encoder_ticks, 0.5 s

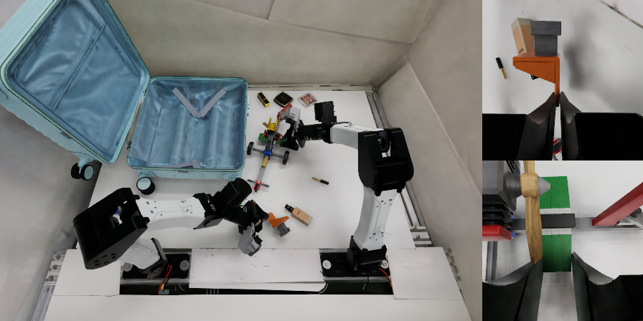R joints 8 120 75 -6 -50 -44, 451 -125 34, 28 82 -51, 94 -33 0, 32. L joints -59 85 33 7 32 90, 140 -34 52, -14 -79 -60, -36 61 -71, 5. Camera -115 39 850, 51 0 -86, -1 -100 -1
2144,3416,2897,1984,1479,1552,32,1377,3020,2427,2132,2414,3077,5

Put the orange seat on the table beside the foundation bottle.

2144,3416,2897,1984,1479,1552,21,1378,3022,2431,2120,2427,3073,0
